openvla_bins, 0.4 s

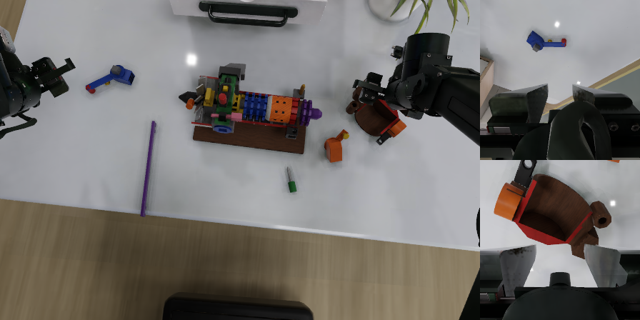R 312 -132 743, 7 -11 99, -95 -31 3, 56. L -346 -137 613, -10 -34 94, -91 42 5, 35. Camera 773, 0 -24 -97

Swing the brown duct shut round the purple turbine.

150 137 120 143 104 34 170 128 128 128 128 128 128 108
